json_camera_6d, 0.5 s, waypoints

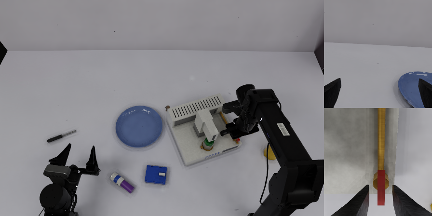R 283 104 866, 0 53 85, 95 -28 17, 27. L -276 138 789, 14 -85 51, 99 7 -15, 88. Camera 877, -1 -52 -85
{"right": {"position": [0.283, 0.104, 0.866], "rotation": [-0.324, -0.803, 0.500, 0.946, -0.277, 0.168], "gripper": 0.027}, "left": {"position": [-0.276, 0.138, 0.789], "rotation": [-0.095, -0.528, -0.844, 0.986, 0.068, -0.154], "gripper": 0.088}}

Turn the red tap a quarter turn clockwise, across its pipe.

{"right": {"position": [0.283, 0.103, 0.870], "rotation": [-0.280, -0.822, 0.496, 0.960, -0.240, 0.144], "gripper": 0.000}, "left": {"position": [-0.276, 0.138, 0.789], "rotation": [-0.095, -0.528, -0.844, 0.986, 0.068, -0.154], "gripper": 0.088}}
